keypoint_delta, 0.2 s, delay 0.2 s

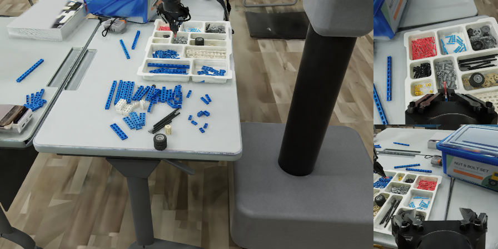R 121 446 1263, -79 60 -14, -17 1 99, 88. L -36 500 1051, 5 88 47, 97 7 -22, 3. Camera 568, 0 64 77, 100 0 0

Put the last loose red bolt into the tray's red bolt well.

L487509556482493516490494507
